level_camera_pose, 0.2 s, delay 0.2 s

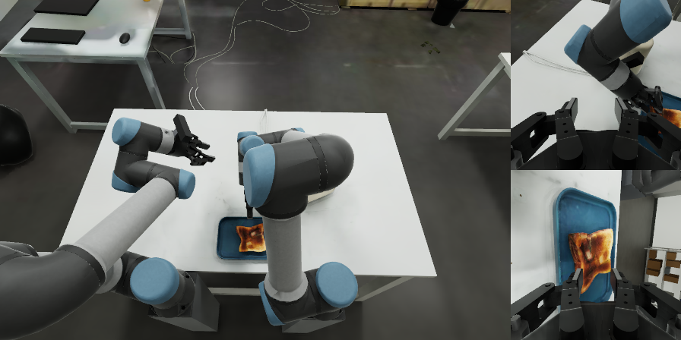R -17 987 439, 3 61 -79, 2 -79 -61, 36. L -158 776 566, 65 71 28, 40 -1 -92, 48. Camera 1065, 0 84 54, 100 0 0
R496747360503561421502421439036 L460694392565571528540499408048

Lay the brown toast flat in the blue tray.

R496728366503562421502421438036
